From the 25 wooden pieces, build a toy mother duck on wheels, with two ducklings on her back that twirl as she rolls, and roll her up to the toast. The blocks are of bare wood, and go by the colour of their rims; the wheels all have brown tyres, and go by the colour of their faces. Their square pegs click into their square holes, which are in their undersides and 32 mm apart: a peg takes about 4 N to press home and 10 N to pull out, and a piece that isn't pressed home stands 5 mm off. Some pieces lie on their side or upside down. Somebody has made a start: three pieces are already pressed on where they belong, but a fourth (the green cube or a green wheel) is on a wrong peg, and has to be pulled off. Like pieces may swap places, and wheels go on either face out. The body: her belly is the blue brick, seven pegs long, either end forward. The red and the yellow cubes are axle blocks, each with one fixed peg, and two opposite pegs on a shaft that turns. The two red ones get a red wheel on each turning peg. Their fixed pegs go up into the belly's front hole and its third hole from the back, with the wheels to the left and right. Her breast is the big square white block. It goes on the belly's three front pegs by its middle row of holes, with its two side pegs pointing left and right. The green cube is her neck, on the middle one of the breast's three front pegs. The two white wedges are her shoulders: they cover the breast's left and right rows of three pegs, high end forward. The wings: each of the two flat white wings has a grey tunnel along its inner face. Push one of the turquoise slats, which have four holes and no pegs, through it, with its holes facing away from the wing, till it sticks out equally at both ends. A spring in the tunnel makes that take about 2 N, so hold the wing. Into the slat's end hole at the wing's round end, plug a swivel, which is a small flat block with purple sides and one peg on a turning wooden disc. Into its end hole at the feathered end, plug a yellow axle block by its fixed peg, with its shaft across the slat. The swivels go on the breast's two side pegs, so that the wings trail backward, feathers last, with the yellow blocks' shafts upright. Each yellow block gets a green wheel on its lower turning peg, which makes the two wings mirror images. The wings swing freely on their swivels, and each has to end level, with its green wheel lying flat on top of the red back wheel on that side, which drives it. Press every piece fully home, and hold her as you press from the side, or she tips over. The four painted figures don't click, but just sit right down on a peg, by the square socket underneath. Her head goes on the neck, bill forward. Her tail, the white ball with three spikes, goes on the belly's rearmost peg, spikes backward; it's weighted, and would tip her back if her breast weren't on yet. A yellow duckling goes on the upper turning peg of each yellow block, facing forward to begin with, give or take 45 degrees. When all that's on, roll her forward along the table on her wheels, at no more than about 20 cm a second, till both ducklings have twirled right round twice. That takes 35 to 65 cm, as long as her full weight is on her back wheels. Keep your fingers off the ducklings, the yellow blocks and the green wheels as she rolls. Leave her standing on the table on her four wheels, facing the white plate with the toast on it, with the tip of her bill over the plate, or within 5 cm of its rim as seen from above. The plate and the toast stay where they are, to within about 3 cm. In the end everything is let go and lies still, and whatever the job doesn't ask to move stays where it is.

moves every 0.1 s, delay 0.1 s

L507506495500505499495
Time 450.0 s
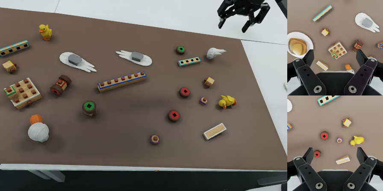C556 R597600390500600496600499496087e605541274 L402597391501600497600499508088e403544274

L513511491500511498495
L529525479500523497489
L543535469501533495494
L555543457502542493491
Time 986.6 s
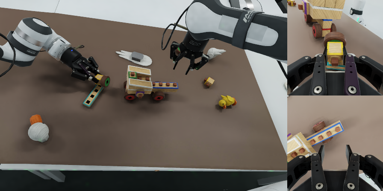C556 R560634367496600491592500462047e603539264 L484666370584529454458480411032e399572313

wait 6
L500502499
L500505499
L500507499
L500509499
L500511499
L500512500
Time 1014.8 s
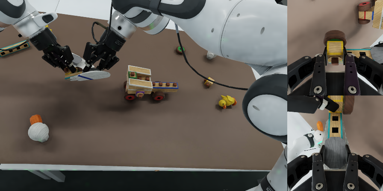C556 R476637355450571450566568532042e580557297 L459652366556577471575437479032e406546279

R498501502 L519484494
R498501502 L521482493
R498502502 L522481493
R498502501 L518485494
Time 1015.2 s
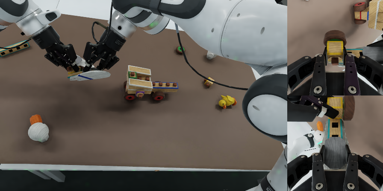C556 R476637355450571450566568532042e580557297 L463648365556578471575438479032e407545277

R498502501 L517486495
R498502501 L515488496
R498502501 L515488496
R498502501 L513490496
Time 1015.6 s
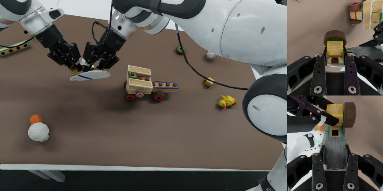C556 R476637355450571450566568532042e580557297 L466646364556578471575438479032e408544275

R498502501 L513490497
R498502501 L513489497
R498502501 L514489497
R498501501 L515488496
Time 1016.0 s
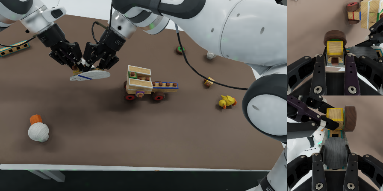C556 R476637355450571450566569532042e580557297 L468644363556578471575438479032e408544274

L513489497
L511491497
L509492498
L508494498
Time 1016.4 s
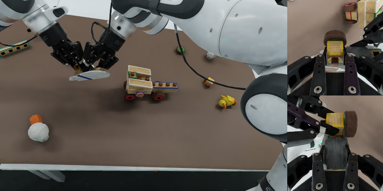C556 R475638355450571450565569532042e580558298 L469643363556578472575438479032e408544274

L508494498
L508494498
L507495498
L505497499
L504497499
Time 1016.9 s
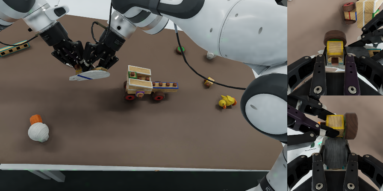C556 R476637355450570449565569532042e580558298 L470642363556578471575438479032e408544274

L504497499
L504497499
L504497499
L504497499
L504497499
L504497499
L502499500
R500501500 L500500501
R500501500500500500514
R500501500500500500514
R500501500500500500514
R500501500500500500509
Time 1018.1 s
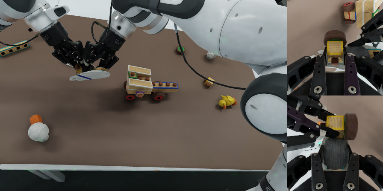C556 R475637355450570449565569532056e580558298 L471642362556577471575437479032e408544274

L496502503
L494503503
L495503503
L497503502
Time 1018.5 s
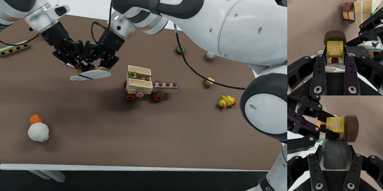C556 R475638355450570449565569532056e580558298 L470642363557577471575437479032e408544274

L499503501
L500503500
L500503500
L500503500
L500502501
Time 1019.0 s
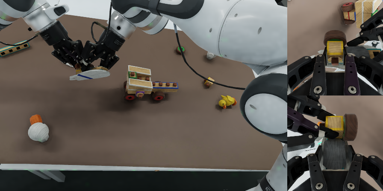C556 R475638355450570449565569532056e580558298 L470642363557577471575437479032e408544274

hold
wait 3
R503497502
R505494504
R510485508
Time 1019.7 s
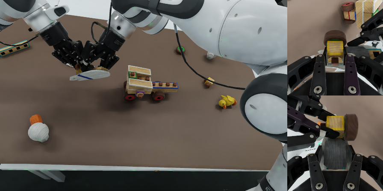C556 R476637355450570450565569531056e580558298 L470642363557577471575437479032e408544274

R514475512
R519462512506494503471
R522453511512489506471
R524455506524477513472 L498501499497497505490
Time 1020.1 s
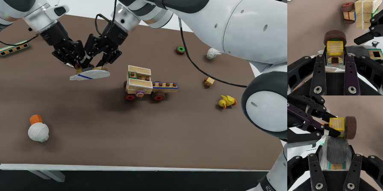C556 R478630360448570451562570536039e582557298 L470642363557577471575437479032e408544274

R526459501534469517488 L497500499494495509490
R524473496536466517500 L493499497486490519490
R522486493535468515500 L491497495480486527490
R521498492536468514500 L491495494475483534490
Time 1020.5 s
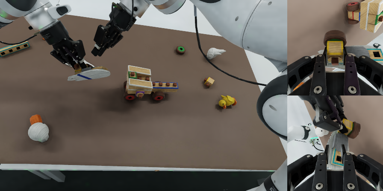C556 R482619363448575460532561572027e585553293 L468642362548581467584446491032e409545276

R521505493537466513500 L491495495474481538490
R522509493538465512500 L490496496475479541490
R524511493539464512500 L489497498478479543490
R524516492537466510500 L489497498481479544490
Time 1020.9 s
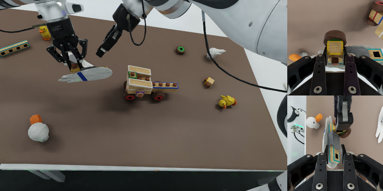C556 R485621364447579470494532595027e588548287 L465640359524585453597483519032e411548283

R525521492535468508500 L489496499483480543490
R523520491528475505500 L491496500487484536490
R520518491521481503500 L492497502490487529490
R514514491513489501500 L493498503494492519490
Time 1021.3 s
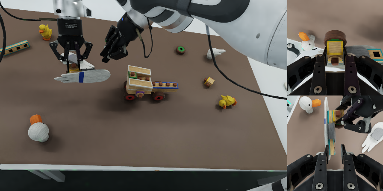C556 R488627364446582479465501594027e590546282 L463640358502581442591522534032e415553292

R508510491508494500500 L494497502497495512490
R503511491504497500500 L494496501499498507490
R499513491503498500500 L494495499500499506490
R499512492503499500500 L494495498500499506490
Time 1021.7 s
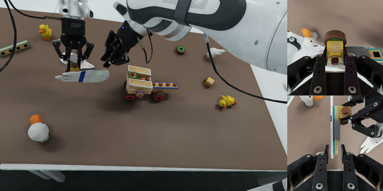C556 R488631363447583481461497592027e590545281 L463640359500580439589528537032e417556296

R499511493 L495496498500499505490
R500507495 L496497498500500504490
R501504496 L498498498
R502502497 L498499499
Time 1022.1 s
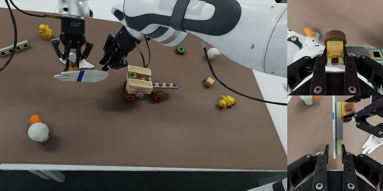C556 R487634362447583482462496592027e589545281 L462639359497579439587532537032e417556296

R502501498
R502501498
R502500498
R501499497
